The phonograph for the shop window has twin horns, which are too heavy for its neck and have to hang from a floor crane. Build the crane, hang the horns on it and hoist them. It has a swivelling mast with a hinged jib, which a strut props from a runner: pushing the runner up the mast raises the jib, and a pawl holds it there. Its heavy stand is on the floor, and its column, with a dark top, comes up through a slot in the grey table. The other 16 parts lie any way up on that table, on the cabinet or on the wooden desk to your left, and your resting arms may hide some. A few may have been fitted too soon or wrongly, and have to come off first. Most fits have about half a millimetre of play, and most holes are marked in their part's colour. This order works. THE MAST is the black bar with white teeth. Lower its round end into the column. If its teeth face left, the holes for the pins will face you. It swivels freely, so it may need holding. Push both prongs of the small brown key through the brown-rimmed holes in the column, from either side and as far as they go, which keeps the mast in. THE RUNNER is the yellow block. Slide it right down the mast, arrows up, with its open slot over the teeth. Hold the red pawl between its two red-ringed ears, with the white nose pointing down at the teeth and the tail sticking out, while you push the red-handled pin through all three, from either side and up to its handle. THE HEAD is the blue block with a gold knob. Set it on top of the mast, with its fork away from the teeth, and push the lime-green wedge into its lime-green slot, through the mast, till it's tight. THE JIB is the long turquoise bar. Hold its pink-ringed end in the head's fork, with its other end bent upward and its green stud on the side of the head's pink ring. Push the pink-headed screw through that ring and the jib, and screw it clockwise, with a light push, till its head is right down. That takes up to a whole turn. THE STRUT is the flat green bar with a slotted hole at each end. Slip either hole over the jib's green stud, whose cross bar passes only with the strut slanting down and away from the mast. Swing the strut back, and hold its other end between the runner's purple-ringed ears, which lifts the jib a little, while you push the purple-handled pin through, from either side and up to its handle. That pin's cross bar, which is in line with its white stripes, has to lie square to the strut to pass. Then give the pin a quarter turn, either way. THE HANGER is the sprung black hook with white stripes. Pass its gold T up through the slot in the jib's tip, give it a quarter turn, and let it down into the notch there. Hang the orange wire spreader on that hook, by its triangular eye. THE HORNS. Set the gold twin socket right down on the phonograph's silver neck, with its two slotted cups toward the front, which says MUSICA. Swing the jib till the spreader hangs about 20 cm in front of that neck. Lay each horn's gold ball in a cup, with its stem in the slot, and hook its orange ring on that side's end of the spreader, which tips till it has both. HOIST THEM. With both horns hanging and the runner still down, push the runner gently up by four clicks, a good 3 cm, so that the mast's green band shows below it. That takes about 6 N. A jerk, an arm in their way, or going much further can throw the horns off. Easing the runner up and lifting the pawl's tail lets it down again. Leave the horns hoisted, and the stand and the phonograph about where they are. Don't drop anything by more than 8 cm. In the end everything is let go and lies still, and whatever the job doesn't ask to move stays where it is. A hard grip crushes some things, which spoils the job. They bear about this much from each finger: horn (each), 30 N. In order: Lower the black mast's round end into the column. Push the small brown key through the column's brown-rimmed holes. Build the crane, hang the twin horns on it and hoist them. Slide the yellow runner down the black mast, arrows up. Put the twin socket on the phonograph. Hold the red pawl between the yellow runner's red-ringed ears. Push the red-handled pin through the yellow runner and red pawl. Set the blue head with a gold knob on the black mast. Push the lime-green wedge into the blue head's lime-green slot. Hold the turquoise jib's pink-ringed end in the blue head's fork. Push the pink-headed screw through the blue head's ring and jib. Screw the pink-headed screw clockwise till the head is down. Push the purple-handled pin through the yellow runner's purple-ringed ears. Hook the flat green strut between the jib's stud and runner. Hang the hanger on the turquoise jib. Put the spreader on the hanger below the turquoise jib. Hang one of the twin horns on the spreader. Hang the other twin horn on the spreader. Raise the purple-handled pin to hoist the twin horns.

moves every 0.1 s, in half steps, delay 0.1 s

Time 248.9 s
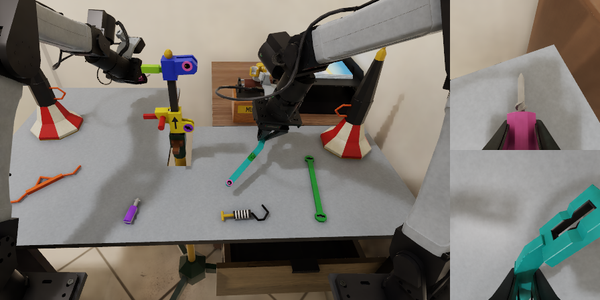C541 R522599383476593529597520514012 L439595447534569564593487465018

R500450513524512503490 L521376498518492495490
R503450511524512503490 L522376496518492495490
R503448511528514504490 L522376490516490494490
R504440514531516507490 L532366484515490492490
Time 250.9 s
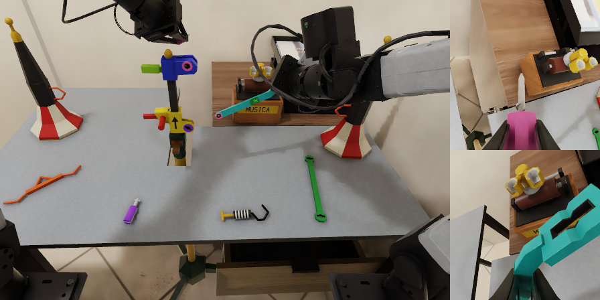C541 R528567389477545586587549498012 L477551408545568558589461476018

R520436487527520521490 L510428430510480486490
R524440484525520520490 L507434429510478486490
R524440482525518522490 L503444428511478484490
R525440480525518522490 L499452427511476483490
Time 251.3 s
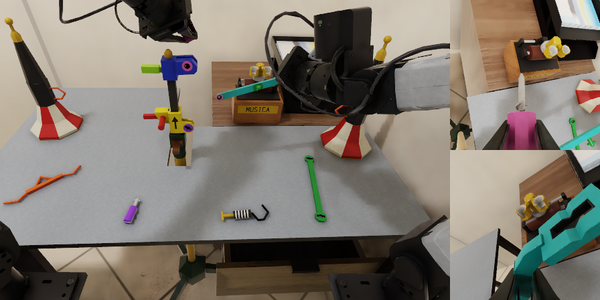C541 R531559388480529593581559499012 L483547392546566560588456482018

R525440480525518522490 L496456430511476483490
R518448480523518521490 L491464431514474481490
R515454479520516523490 L487474431515472479490
R512460481518516522490 L485482433513470479490
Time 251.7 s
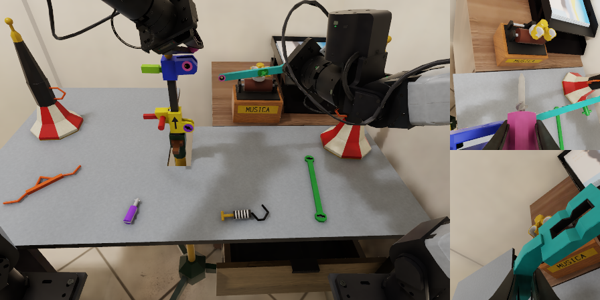C541 R533553386483518597575567501012 L485547379547563563586450486018

R503460484516514517490 L477488437513470477490
R493462489511510512490 L474494440514470473490
R487464494508508509490 L468500440514468473490
R482472497507506506490 L468500447513468470490
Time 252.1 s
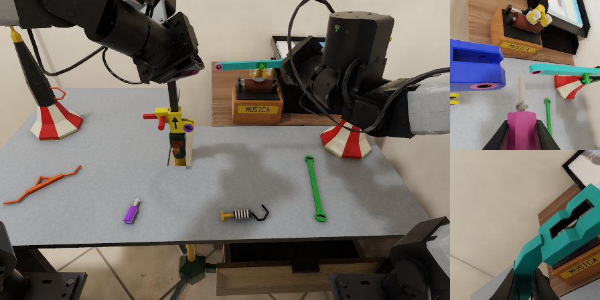C541 R531552384485513598571571501012 L486553363548556568580441492018

R480478498505504504490 L468498459513470470490
R482476499505504504490 L469494472511470470490
R484472499507504504490 L470492481512474474490
R490466499508504507490 L475482494510478480490
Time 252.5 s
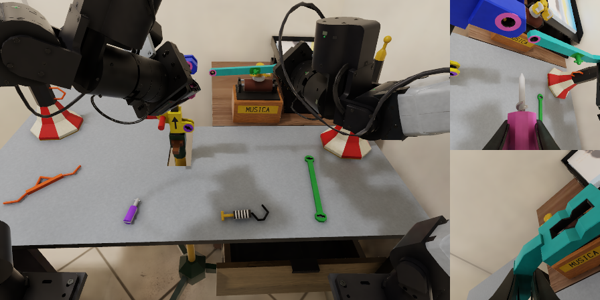C541 R528554384485515598572570500012 L484557356548550572574433498018

R496464501508504507490 L476476516510484486490
R498462501508504507490 L481470530509488490490
R498464501507504506490 L481472534511492493490
R498464501507502506490 L484474533508494494490
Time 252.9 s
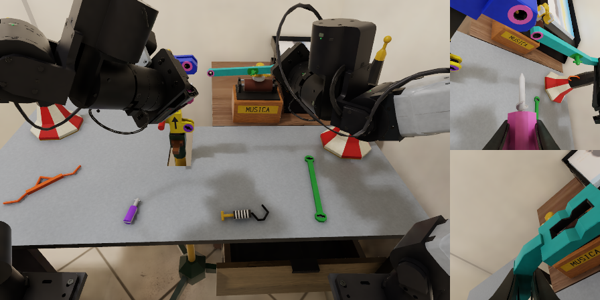C541 R528554384485515598571570500012 L483557357547548574572431500018

R498462501507502506490 L489476530509494497490
R498468499507502504490 L491478529509496497490
R501478498 L490474533511494497490
R502488499 L488470532511494497490
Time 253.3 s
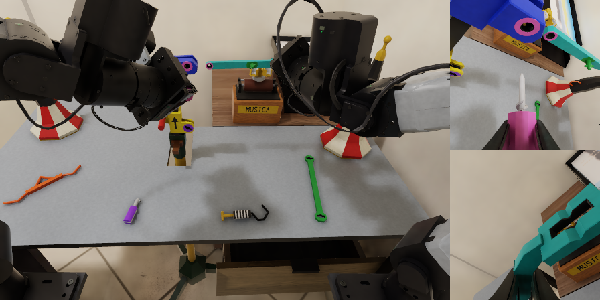C541 R527551384486512598570571501012 L483558360546549574572430502018

R502488499 L491470524511496497490
R501488498 L492466521512496495490
R501492498 L492464519512496495490
L490464518512496495490
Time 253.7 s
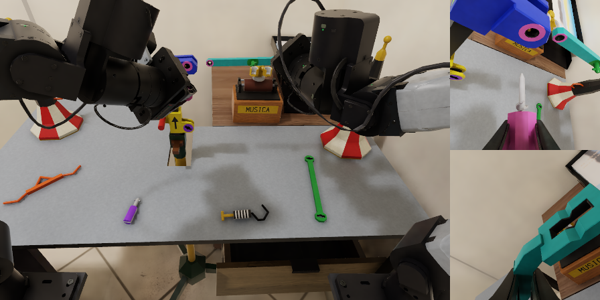C541 R527549384486511598569572502012 L483558361545549574572430502018

L490464518512496495490
L492468514509498497490
L493474508507498498490
L496476505507498498490
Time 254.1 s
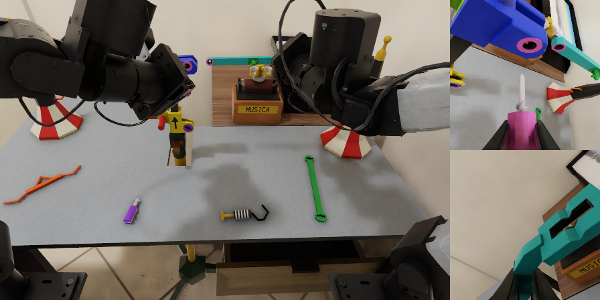C541 R527549384486511598569572502012 L482557363545547576572430501018

L498480501505498497490
L498486501
L498494501
hold
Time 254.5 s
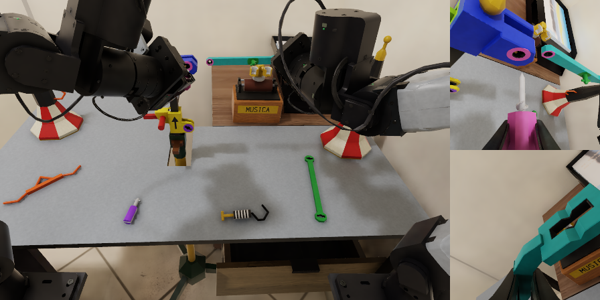C541 R527549384486511598569572502012 L482554363545545577571429499018

hold
hold
hold
hold
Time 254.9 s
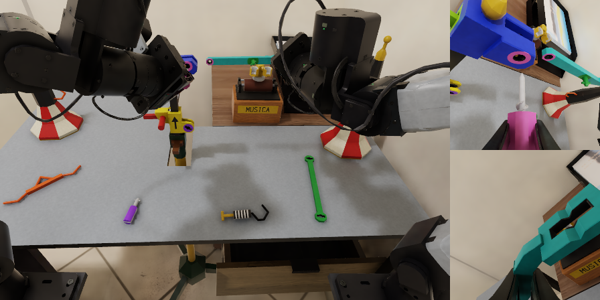C541 R527549384486511598569572502012 L482554363544545578571430500018

hold
R496502499
R494502500
R490502499498498501490
R487502500
R485502502
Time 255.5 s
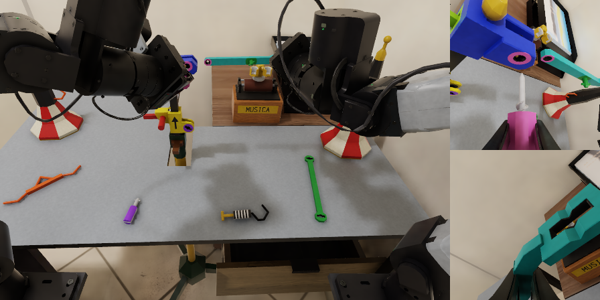C541 R526549383485511598569572503012 L481554363544545578571430500018

R491502503
R496506505
R500506506
R500506506
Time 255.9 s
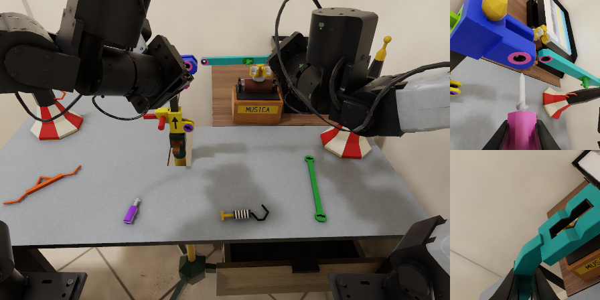C541 R525549383484510598569572504012 L481554363544545578571430500018

R500506506
R498506506
R501506504
R501504502
hold
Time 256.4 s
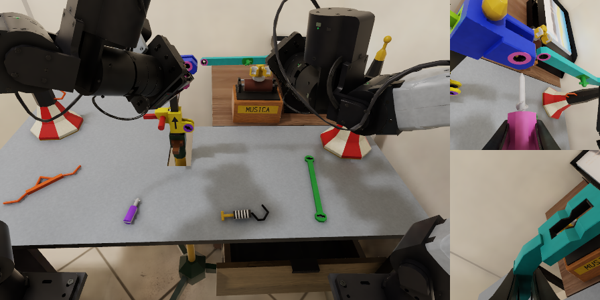C541 R525549383485511598569572502012 L481554363544545578571430500018

hold
hold
R496502501
R491502502
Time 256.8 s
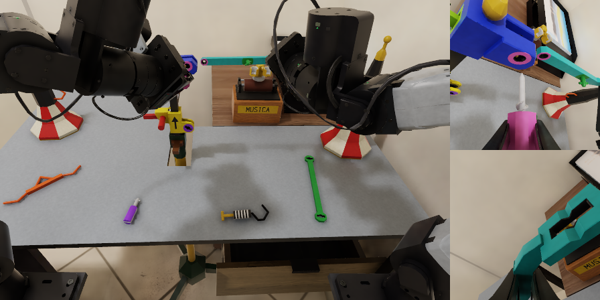C541 R525549383485512598569573502012 L481554363544545578571429500018

R487500500
R485498500
R490496499
R496498499
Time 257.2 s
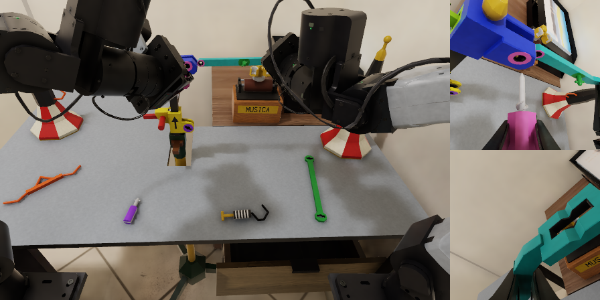C541 R523550384485512598569572501012 L481554363544545578571429500018

hold
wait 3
R492498500
R485500500
R487500500
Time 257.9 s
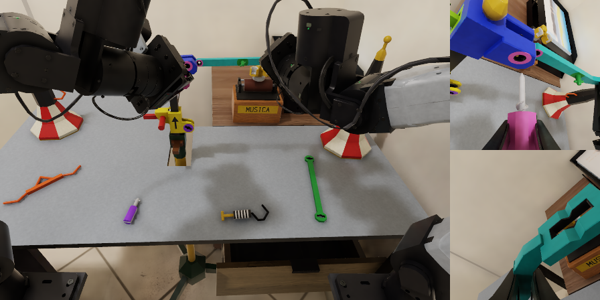C541 R521550383485512598569572501012 L481554363544545578571429500018

R487500500
R484502499
R485502500
R485502500
